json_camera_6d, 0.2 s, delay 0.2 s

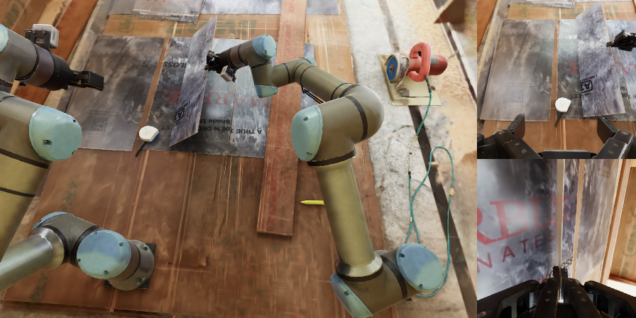R -123 -366 1172, -70 -1 71, -65 -41 -64, 3. L -392 -185 745, 4 -2 100, 100 6 -4, 88. Camera 992, -1 -47 -88
{"right": {"position": [-0.123, -0.366, 1.172], "rotation": [-0.299, 0.912, -0.281, -0.649, -0.410, -0.641], "gripper": 0.003}, "left": {"position": [-0.392, -0.185, 0.745], "rotation": [0.056, -0.998, -0.020, 0.998, 0.056, -0.036], "gripper": 0.088}}

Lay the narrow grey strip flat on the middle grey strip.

{"right": {"position": [-0.119, -0.354, 1.193], "rotation": [-0.298, 0.913, -0.279, -0.648, -0.409, -0.642], "gripper": 0.000}, "left": {"position": [-0.392, -0.185, 0.745], "rotation": [0.056, -0.998, -0.020, 0.998, 0.057, -0.035], "gripper": 0.087}}
